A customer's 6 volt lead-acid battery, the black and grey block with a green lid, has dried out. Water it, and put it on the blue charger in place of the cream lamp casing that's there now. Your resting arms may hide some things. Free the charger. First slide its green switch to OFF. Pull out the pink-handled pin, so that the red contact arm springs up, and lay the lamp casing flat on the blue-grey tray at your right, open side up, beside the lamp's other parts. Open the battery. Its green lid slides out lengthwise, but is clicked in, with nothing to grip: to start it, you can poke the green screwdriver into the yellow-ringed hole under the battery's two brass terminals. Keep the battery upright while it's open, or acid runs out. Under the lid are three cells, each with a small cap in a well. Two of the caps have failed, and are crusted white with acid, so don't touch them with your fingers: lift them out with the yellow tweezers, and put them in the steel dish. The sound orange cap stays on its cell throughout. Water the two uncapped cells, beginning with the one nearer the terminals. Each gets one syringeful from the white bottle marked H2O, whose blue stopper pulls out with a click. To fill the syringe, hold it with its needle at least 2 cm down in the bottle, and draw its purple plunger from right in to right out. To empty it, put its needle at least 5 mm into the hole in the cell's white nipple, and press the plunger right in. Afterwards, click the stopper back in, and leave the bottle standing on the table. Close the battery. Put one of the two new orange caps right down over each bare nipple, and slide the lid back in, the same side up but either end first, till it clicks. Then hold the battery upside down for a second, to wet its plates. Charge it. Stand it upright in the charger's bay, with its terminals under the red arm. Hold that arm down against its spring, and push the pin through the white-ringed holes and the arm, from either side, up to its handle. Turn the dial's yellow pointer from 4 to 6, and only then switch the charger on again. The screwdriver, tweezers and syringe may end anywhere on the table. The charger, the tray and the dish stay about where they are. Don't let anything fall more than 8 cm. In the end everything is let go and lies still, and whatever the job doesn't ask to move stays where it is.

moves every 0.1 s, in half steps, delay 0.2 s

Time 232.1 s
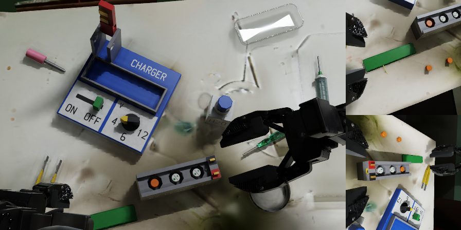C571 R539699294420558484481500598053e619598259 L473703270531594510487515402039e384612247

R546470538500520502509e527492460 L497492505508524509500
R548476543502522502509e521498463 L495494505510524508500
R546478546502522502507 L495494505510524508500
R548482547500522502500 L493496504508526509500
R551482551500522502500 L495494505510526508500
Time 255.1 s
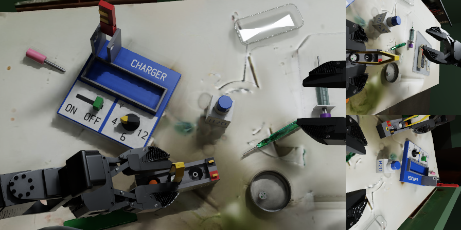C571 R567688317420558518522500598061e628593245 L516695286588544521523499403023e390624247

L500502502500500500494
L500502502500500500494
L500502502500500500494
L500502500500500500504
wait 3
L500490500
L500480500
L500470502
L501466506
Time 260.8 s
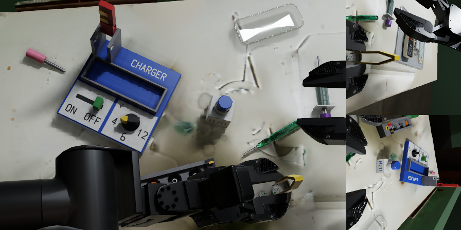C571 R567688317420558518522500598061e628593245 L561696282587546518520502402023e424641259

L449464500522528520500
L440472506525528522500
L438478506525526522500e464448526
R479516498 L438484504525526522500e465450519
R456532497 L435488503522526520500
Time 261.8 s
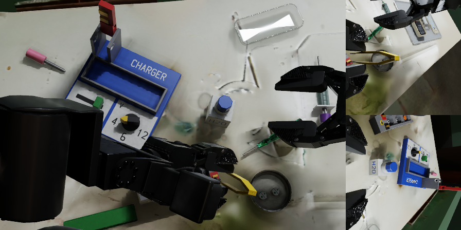C571 R555695318420557519523499597061e624597251 L535685283572569504472535410023e410616272

R471526498e488522511 L434502505523526522500
R492510500e499512496 L433502503525528522500
R502502502 L431504504525528522500e473456497
L431506502523526522500e474460493
L433508501520526520500
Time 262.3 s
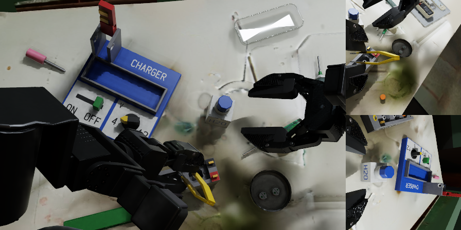C571 R547701317420557518522499598061e621601255 L520685284560580504447543427023e404603274

L433508501522528520500
L431512504523526522500
L433512501523526522500
L433514501523528522500
L431516502521526522500
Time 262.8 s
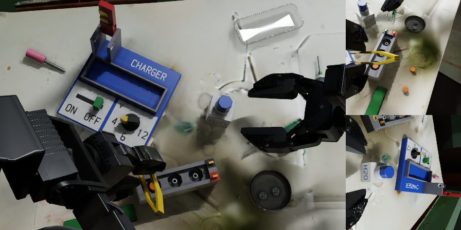C571 R547702317420557518522499598061e621601255 L503687285546589508425544451023e399593272

L431518502521526522500
L433518501523526522500
L433520501523526524500
L433522499521526524500
L434526499521528522500e493488493
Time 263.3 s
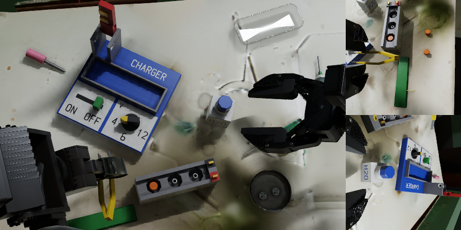C571 R547702317420558518522500598061e621601255 L487690286531593518409535479023e396585271

L434528499521528522500e493494493
L434532499521526522500
L437536502521526522500
L445542501521524522500
L453540501518522521500
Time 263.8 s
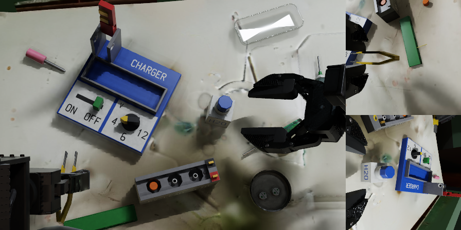C571 R547702317420558518522500598061e621601255 L472696286520593531402518507023e396582271

L468534494511516514500
L477532497509512513500e500528500
L485530499508512511500e497534496
L491526498508510509500
L494518499505508505500
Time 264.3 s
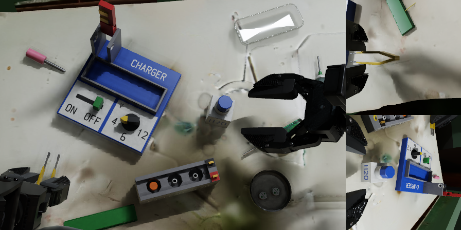C571 R547702317420558518522500598061e621601255 L464704287512591540403503524023e398586273

L496518499503504504500
L496518499
L498518498e492522489
L500516500e487522488
L498516500502502502500
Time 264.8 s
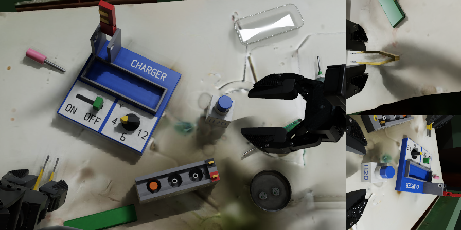C571 R547702317420558518522500598061e621601255 L463708287511590543404498528023e399590273

L500510500500502502517
L498504500500502500517
L498502502500500500513
L496502503500500502505
hold
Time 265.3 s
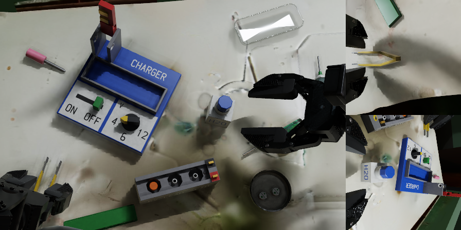C571 R547702317420558518522500598061e621601255 L463710287511590543404498528036e398593272

hold
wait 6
R485512505 L502476500500498498500
R470524512 L502454500
R464526511 L518446507491486494500
R469522510 L531452514482476489500
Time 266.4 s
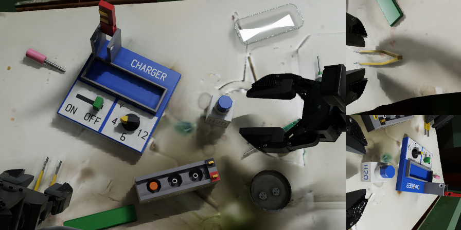C571 R545703318420558518522500598061e620602256 L463708287511590543404498528039e398592272

R471520508 L552454526482472483500
R469520508 L557460529482472483500
R481512506 L561468529481472486500
R495504503 L562470532481472486500
R501500504500502500469 L565472530481470486500e515512511
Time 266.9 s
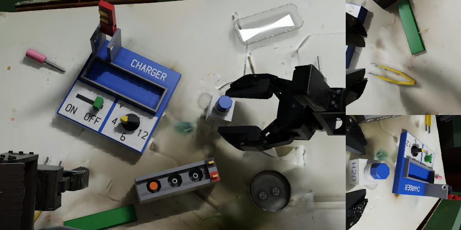C571 R538709319420558518522500598061e615607261 L471699290511595530401510505039e397586272

R498498502500502500469 L563476528481470486500
R498498502500500500475 L564478526480472484500
R498498502500500502490 L563478528480470484500
R498498502502500502489 L563480528479470486500
R498498502502500500489 L563482528479470486500
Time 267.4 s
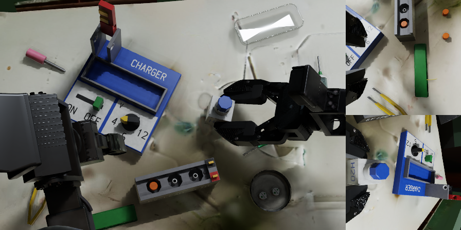C571 R537709320420558518522500598042e615607261 L486693296517597515405520476039e402588276

L563482528481470486500
L563484528481470486500
L563484528479470486500
L563486528479470486500
L563486528479470486500
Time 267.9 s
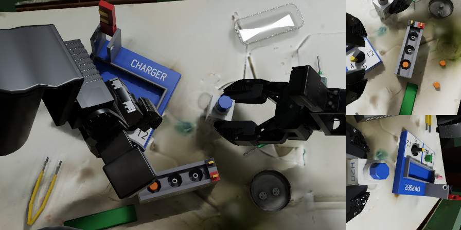C571 R537709320420558518522499598042e615607261 L501689302526597502418523448039e409594280

L562488526479470486500
L563490528481470486500
L563490528479470486500
L562492526479470486500
L563492528479470486500e537542501
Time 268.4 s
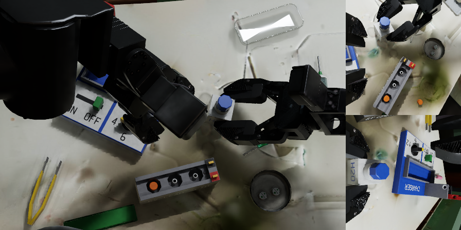C571 R537709320421558519522499598042e615607261 L516686308538592492437519425039e418601282

L562496526479470486500e541544500
L558498523479472486500
L536500515488482490500
L529502514491484494500
L529504514489484494500
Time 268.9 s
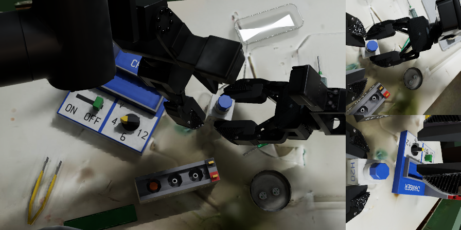C571 R537709320421558519522499598042e615607261 L531685314551585487459510409039e427609283

L531504512489486494500
L523506512491488496500
L514504509495492497500
L509506506497492496500
L507508507495492497500
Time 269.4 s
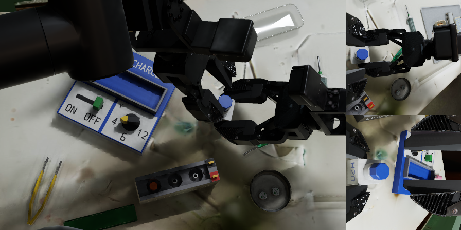C571 R537709320421558519522499598042e615607261 L537685317557581486470504405039e433613283

L509512504495492497500
L509510504495494497500
L509510502495494497500
L507508505496494499500
L505504503
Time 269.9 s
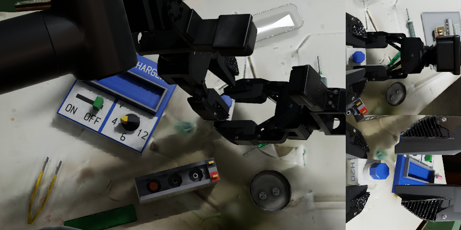C571 R537709320421558519522499598042e615607261 L540687318560579486476501403039e434615282

hold
hold
hold
L496516503500500500500
L496526503502502500500
L496524499
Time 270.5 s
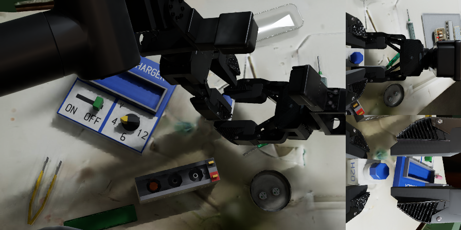C571 R537709320421558519522499598042e615607261 L541688319561578486478500402039e436616282

L497520496
L500520500
L498522500
L498514498
L498512498
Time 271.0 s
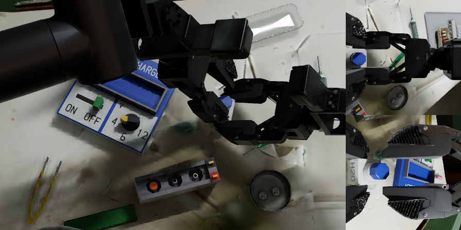C571 R537709320421558519522499598042e615607261 L540693319561578486477500403039e436618281

L500514500
L498518500
L500516500
L498512500500500500471
L500506498500502500471
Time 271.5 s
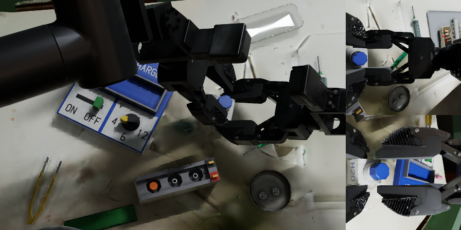C571 R537709320421558519522499598042e615607261 L540696319561578486477500403039e437619280

L498504498500502502477
L498502500500500502487
L498502500500500502487
L498502500500500500487
hold
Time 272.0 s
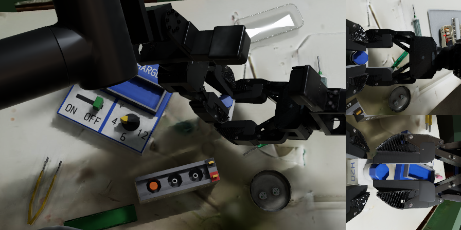C571 R537709320421558519522499597042e615607261 L540697319561578485477500403023e437620280

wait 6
L498490500
L498478500
L500466502
R504502501 L502462502
R504504499 L491462496
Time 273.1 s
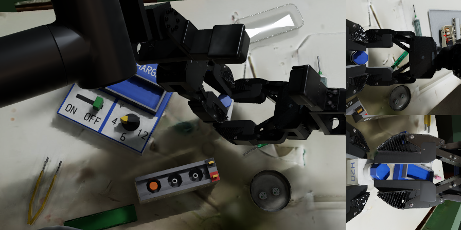C571 R537709320420557518522499598042e615607261 L540695319560578486477499403023e436619280

L478466490500504500490
L462496485
L453522481502504500490
L444544475500504500490
L466530482
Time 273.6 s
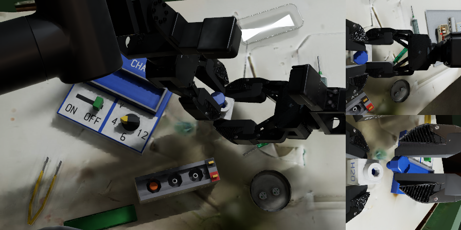C571 R537709320420558519522499598042e615607261 L534690317560578485476500403023e430617280

R502502500498500500514 L475536487500504500490
R502500500498500500514 L476546484
R502502500500500500512 L466554484
R500502500500500500506 L482540491498502500490
L497528496
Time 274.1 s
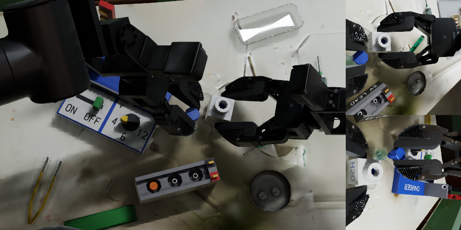C571 R537709320420558518522500598051e615607261 L525701313560578483473500404023e424620277

R519486494 L502524498
R541472490 L503522495
R547470491505494495500 L504512497
R537476491510488490500 L504504497
R528480496513480483500
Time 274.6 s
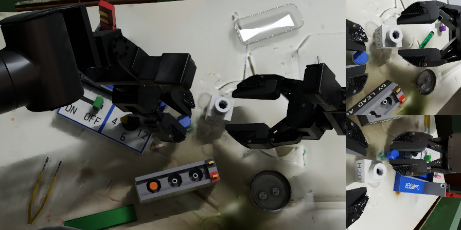C571 R543706319421558518521499598055e618604259 L523707312560578482472499404023e424623275

R529484500516476478500
R528484507518474478500 L504500499502502500514
R530486506518474478500 L502500500502502500512
R532488508518476478500 L502500500500500500510
R530488508520476478500e510484490
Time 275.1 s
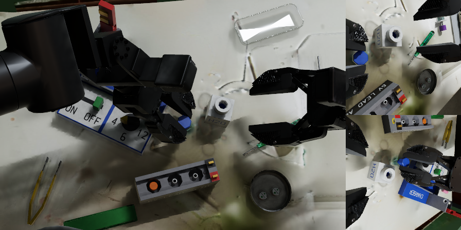C571 R551701318428569512500483599055e621597257 L523708312560578482472500404027e424623275

R530490508518474478485e508486490
R527486511518474480485
R527488515520474478487
R529490513520474478494
R529492511518474478500
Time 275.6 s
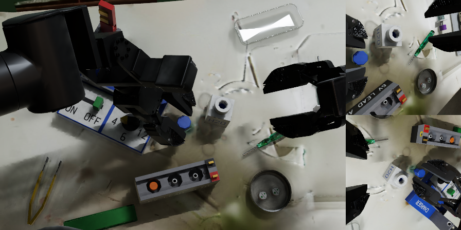C571 R559699320442581509472470591043e623592255 L524708312560578482472500404034e424623275

R530492508518476478500
R528492509518474478500
R531494510518474478500
R529494511518474478500
R528496509516474478500
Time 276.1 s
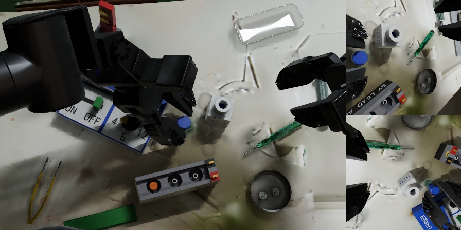C571 R567698323457590512445464575040e623588255 L524708312560578482472500404034e424623275

R528496509516474478500
R531498510518474478500
R529498511518474478500
R527498511518476478500
R527500511518476478500e507504486
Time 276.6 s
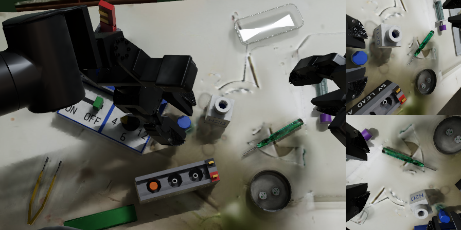C571 R575697326473594519422467553040e624586254 L524708312560578482472500404034e424623275

R528502509518474478500e507508486
R526504509516474478500
R524506509516474478500
R524508509518474478500
R524510507516476480500
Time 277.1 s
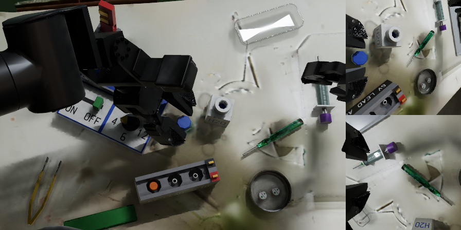C571 R583697329487594530407478528040e626586251 L524708312560578482472500404034e424623275

R515508501510486488500
R511510502508488490500
R511512504510486488500
R510516500508488488500
R507516496504490491500
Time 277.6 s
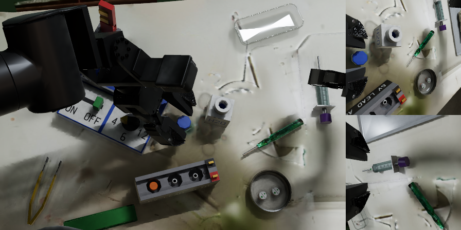C571 R587699332495591541401490510040e626586250 L524708312560578482472500404034e424623275

R505516497504490491500
R504516497506490491500
R501518496506490491500
R501514494503494495500
R499508494
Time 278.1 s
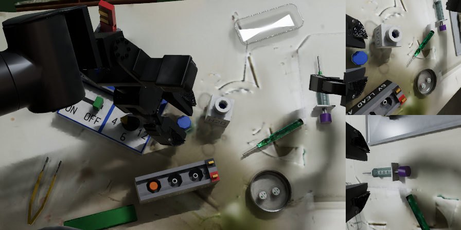C571 R589702332498589546400498500040e626587250 L524708312560578482472500404034e424623275

R499504496
R502504498
R502504498
R502504498
R502504498
R502504498
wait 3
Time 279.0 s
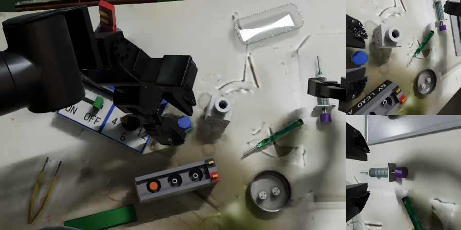C571 R589703332499588547400499498040e626588250 L524708312560578482472500404034e424623275

hold
R498514500
R498524500
R497522496
R500518498
R500518500
R502518498
R502510498
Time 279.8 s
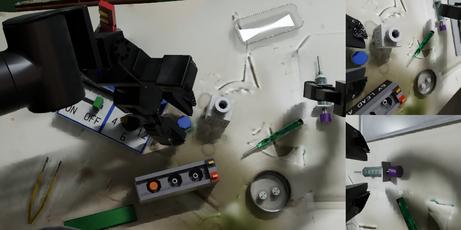C571 R588707332499588547400500498040e625589252 L524708312560578482472500404034e424623275

R500510500
R498512500
R500516498
R500514498
R500506500500500498468
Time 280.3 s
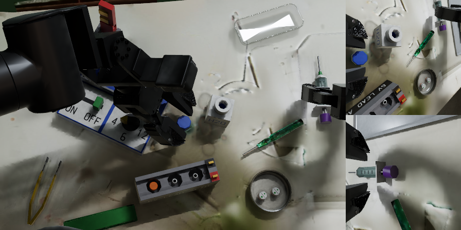C571 R589711332499588547400500498040e624591254 L524708312560578482472500404034e424623275

R500502500500500500468
R500500500500500500475
R500500500500500500489
R500500500500500500489
R500500500500500500489
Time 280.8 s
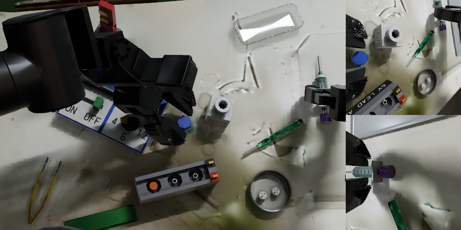C571 R589712332499588547400500498020e623591255 L524708312560578482472500404034e424623275

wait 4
R498482498496502503490
R498462498491506506490
R486450503484512513490
R477450507481518518490
R473454507477520519490
R473456506477520519490
R471458506477520519490
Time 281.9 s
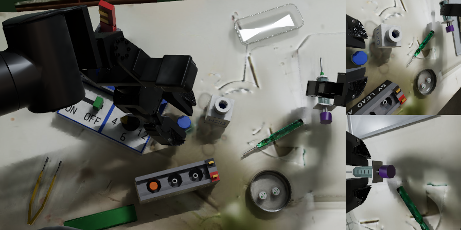C571 R586705329494594534401490509020e624587255 L524708312560578482472500404034e424623275

R470462502475520519490
R468462502477520519490
R468464502477520519490
R467466498475520519490
R467468500475520519490
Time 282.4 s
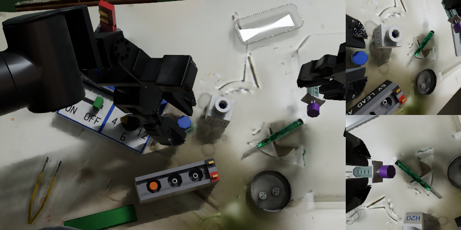C571 R577696327481597513408478531020e620584260 L524708312560578482472500404034e424623275

R467470500475520519490e485512517 L500476500
R467474497475520519490e487516515 L500452500500498498500
R467476497477520519490 L505428505500488492500
R468478494479518517490 L506424509502478487500
R479484496484512513490 L505444503502482489500
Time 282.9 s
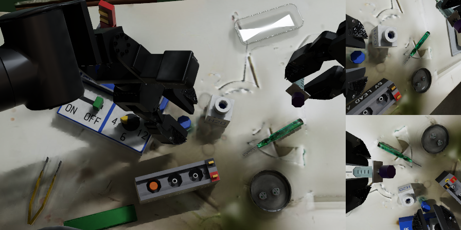C571 R568689326465593496420472554020e616586265 L524702312561577483474500403034e422621275

R479486496484510513490 L509446502500482490500
R474484495482514514490 L513438502498478488500
R476486495484512511490 L513438504500480488500
R476488493484514511490 L513438505500480488500e480514480
R472484493480516514490 L515434505499476486500e483518479
